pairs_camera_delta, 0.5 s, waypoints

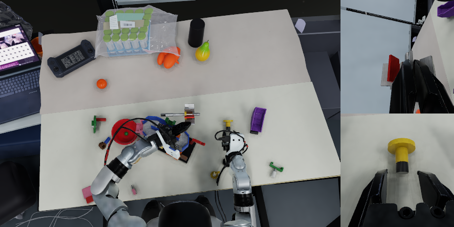R 237 77 1032, -1 -68 73, 100 -1 0, 34. L 61 38 883, 88 -44 16, 10 52 85, 3. Camera 1021, -1 -36 -93

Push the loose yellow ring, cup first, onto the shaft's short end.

R: position x=+0 y=-11 z=+21 rotation rx=-0.1 ry=+0.2 rz=+0.0 grip=-2 | L: rotation rx=+0.1 ry=+0.1 rz=+0.0 grip=-3
